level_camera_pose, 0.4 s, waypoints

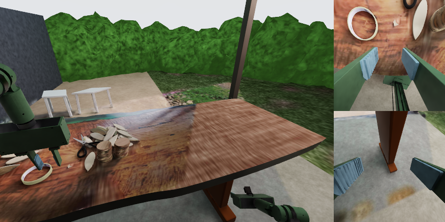R 386 762 554, -3 67 74, 100 1 2, 86. L -363 357 370, -5 99 15, 95 0 31, 45. Base. Camera 456, 0 44 90, 100 0 0
R596690388497567574600501502086 L409589343495599515595500531045 B500500500

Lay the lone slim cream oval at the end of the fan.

B518495487
